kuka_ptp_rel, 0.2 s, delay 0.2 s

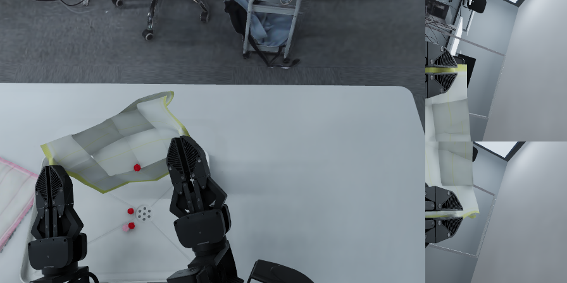R joints -14 -29 66 -119 12 9 -54, 414 41 284, 87 27 41, 12 -93 35, 10. L joints 29 21 -13 -108 20 -44 18, 394 275 209, 93 14 35, 4 -96 28, 9. Camera 152 -3 784, 47 0 -88, 0 -100 0

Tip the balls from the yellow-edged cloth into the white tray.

R: PTP_REL {A1 -0.62, A2 -0.39, A3 -0.32, A4 -0.76, A5 -0.10, A6 0.51, A7 0.95}
R: GRIP(0.0)
L: PTP_REL {A1 -0.66, A2 -0.28, A3 -0.21, A4 0.56, A5 0.19, A6 -0.86, A7 -0.29}
L: GRIP(0.0)
